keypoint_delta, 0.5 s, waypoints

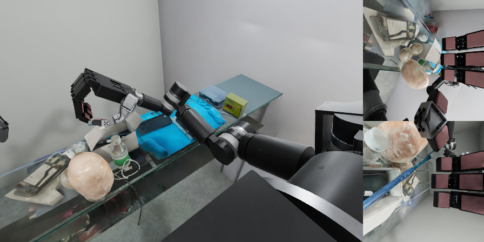R -298 356 406, -20 -10 -97, -97 -14 22, 17, tips -20 93 158, -34 113 143, -41 127 114, -37 147 89. L -457 313 279, 98 -19 -3, -8 -26 -96, 40, tips -21 -99 156, -32 -139 155, -37 -159 131, -36 -177 103. Base. Head -36 41. Camera 595, 0 66 75, 100 0 0

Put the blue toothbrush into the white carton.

R499506505506493500514499496t501500500i500500500m500501501r500501501 L500500500500501504499499495t501500500i500500500m500499500r500500500 B500500500 E502499
